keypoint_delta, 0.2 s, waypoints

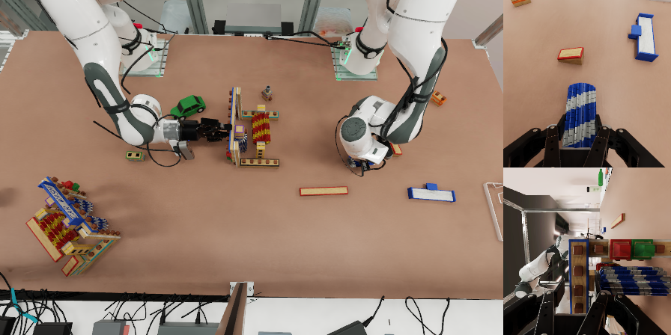R -75 760 396, 100 0 -1, 0 100 0, 53. L 462 907 343, 50 86 7, 13 0 -99, 54. Camera 935, 0 95 32, 100 0 0

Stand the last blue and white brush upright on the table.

R497500500499495500500504501 L500497500495501540505501461
